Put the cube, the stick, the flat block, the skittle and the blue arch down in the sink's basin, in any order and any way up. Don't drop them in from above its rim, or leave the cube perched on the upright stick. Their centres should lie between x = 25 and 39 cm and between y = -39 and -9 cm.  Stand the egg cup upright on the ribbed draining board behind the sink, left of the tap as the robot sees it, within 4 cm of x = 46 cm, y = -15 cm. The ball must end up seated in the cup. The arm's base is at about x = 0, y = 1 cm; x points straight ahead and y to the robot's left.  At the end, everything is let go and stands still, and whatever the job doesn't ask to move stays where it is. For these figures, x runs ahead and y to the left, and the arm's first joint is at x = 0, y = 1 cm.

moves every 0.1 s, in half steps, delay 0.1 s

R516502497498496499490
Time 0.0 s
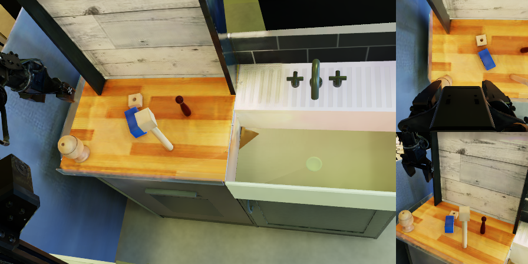C560 R395628347499596529401495513056

R533510490494494498491
R570520482485482499495
R603526479480468497500
R625532476475466493500
R631536472471462492500
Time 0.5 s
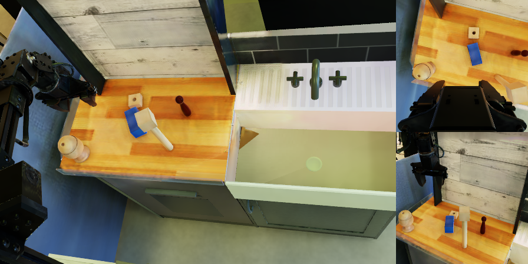C560 R407633343496598519401498488048

R613536474473470493500
R597534479479484493500
R563532484487492495500
R541530487488498498500
R520522492492500499500
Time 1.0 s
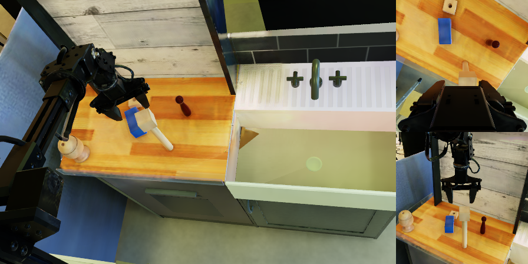C560 R429638339499600505406501465048

R509514493494502498500
R505510493
R505510493
R504510495
R504510495
R503508497
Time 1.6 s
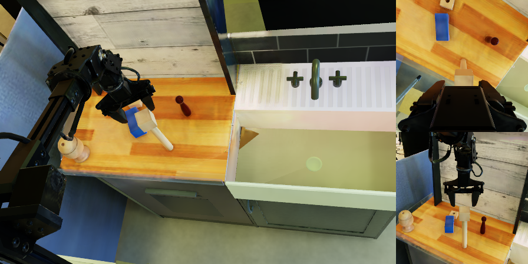C560 R430639339499600504406501466048

R503504499
R503504499
hold
hold
hold
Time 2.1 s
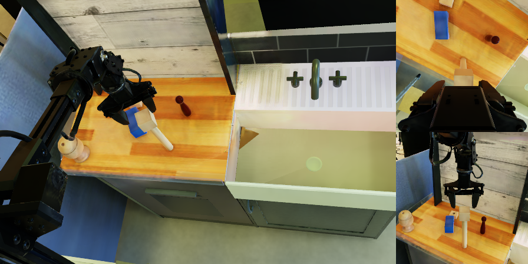C560 R430640339500600503406501466048

hold
R500512500
R501524503
R501538504
R501544503
R500534500
R498520499
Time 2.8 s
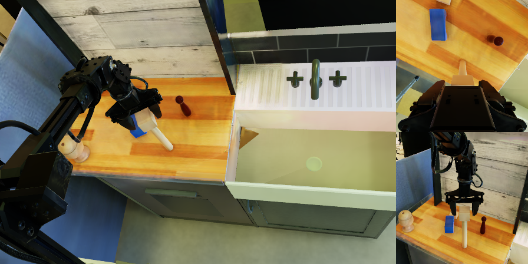C560 R431647339500600502406501466048

R499508502
R501502504
hold
hold
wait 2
R499498502502500501460
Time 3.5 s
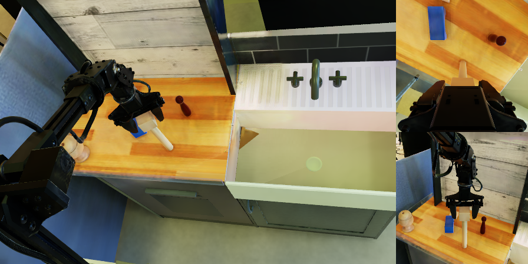C560 R431649339500600501406500466048

R499500502500500500460
R499500502502500501467
R500500500500500500472
R498500499500500500472
R498498499500500500472
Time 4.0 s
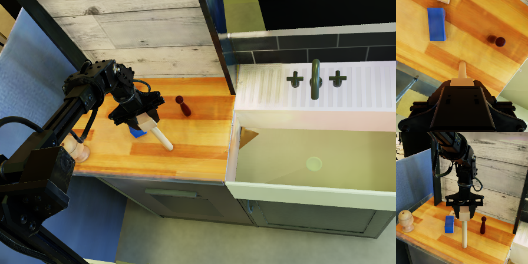C560 R431649339500600502406501466029

R500486500
R500474500
R513468498500502500490
R528464504502504501490
R563486507502512501490
R590514509502520501490
R613542504502532501490
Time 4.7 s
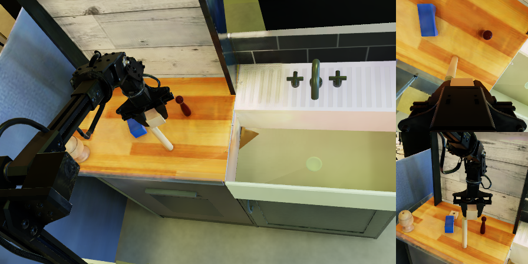C560 R438647339500600500405500470029

R623560499500540500490
R627564494498546499490
R628562497500548500490
R616578496499548502490
R599598495499550502490
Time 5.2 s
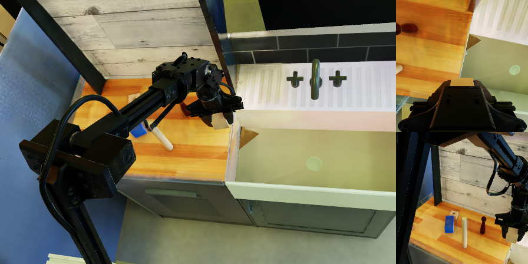C560 R468660339501600501400501502029

R570610495499544502490
R546610495499536502490
R527602497497526501490
R515594499497522501490
R509580499499516502490
